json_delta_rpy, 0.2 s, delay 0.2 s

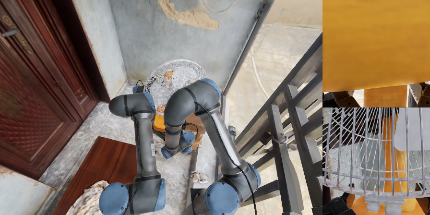R 617 -60 212, 95 28 12, 29 -96 -6, 82. L 756 -80 346, 0 -99 15, -100 1 6, 78. Camera -103 27 1153, 63 0 -77, 0 -100 0

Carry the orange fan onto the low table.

{"right": {"position": {"x": -2.7, "y": 8.6, "z": -2.7}, "rotation": {"roll": -0.1, "pitch": 0.0, "yaw": 1.2}}, "left": {"position": {"x": -2.6, "y": 11.9, "z": -2.8}, "rotation": {"roll": -0.1, "pitch": 0.1, "yaw": 1.2}, "grip": 0.88}}
